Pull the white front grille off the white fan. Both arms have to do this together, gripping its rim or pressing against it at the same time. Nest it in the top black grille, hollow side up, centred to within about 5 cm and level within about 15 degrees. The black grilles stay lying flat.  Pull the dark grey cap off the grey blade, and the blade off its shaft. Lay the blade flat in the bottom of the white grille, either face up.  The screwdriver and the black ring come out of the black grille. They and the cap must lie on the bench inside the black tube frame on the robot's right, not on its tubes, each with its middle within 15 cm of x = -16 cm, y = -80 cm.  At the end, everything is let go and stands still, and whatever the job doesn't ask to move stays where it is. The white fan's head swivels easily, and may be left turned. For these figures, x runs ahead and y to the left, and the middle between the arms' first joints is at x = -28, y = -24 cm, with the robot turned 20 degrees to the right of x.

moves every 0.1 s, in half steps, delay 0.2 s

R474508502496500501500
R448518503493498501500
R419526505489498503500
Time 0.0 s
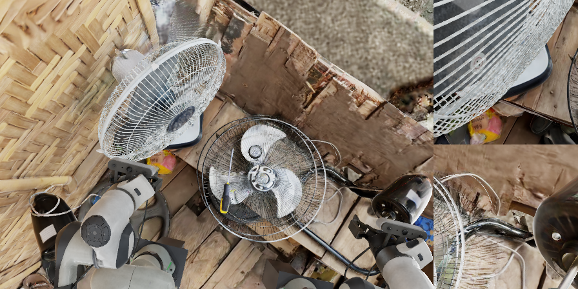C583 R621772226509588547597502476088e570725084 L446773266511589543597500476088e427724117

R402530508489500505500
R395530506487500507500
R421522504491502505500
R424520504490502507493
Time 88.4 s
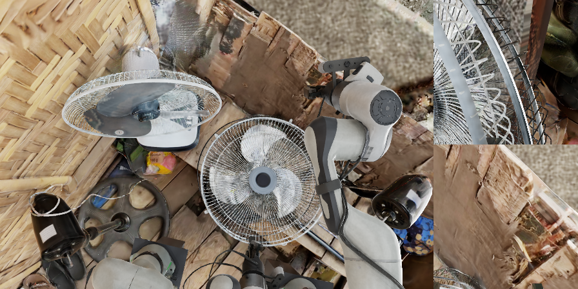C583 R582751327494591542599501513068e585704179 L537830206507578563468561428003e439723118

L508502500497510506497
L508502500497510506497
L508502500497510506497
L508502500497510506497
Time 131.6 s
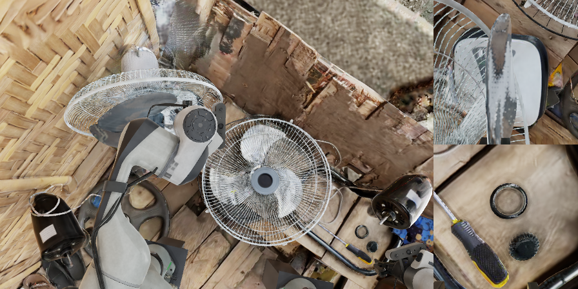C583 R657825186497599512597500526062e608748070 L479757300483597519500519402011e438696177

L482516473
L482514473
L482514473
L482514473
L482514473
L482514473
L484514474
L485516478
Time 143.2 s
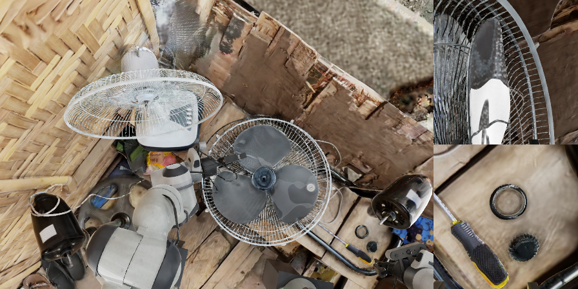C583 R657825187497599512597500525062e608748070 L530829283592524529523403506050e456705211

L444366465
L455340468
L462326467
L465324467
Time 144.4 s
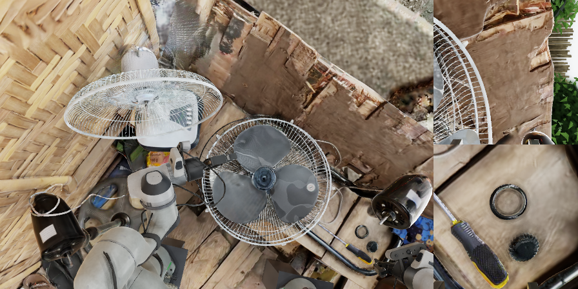C583 R657825187497599512597500525062e608748070 L519793278593522529521402506050e431696177

L487510493500498508500
L487508493500498506500
L486508494500498506500
L486508494500498506500
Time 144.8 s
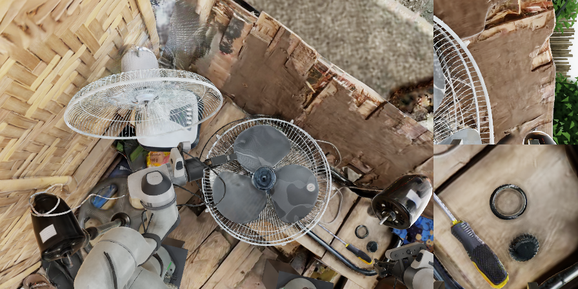C583 R657825187497599512597500525062e608748070 L519794278593522529521403506050e431696177

L486508494500498506500
L486508494500498506500
L486508494500498506500
L486506494500498506500
L490504493
L493498493
L496496493
L494494494
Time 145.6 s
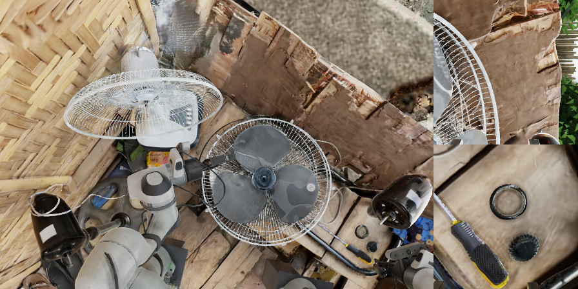C583 R657825187497599512597500525062e608748070 L518795278592524530523403507050e432696176

L494494494
L494494494
L496494493
L496494493
L497494494
L497494494
L497494494
L496494496
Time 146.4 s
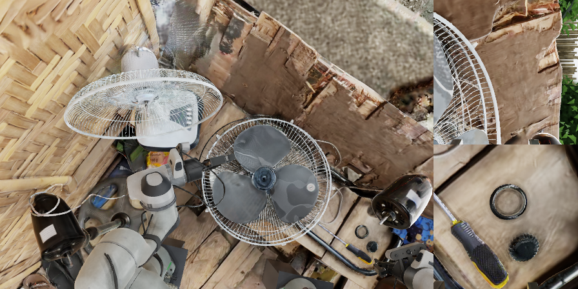C583 R657825187497599512597500525062e608748070 L518795278592525530524403507050e432696176

L496494496
L497496497
L499496496
L499496496
L499496496
L499496496
L499496496
L499496496
L497496497
L499496499
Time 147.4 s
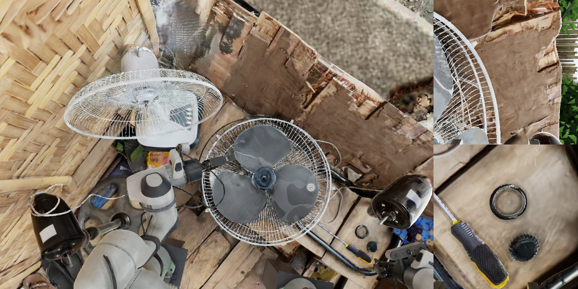C583 R657825187497599512597500525062e608748070 L518795277592525530524403507050e431696175

done
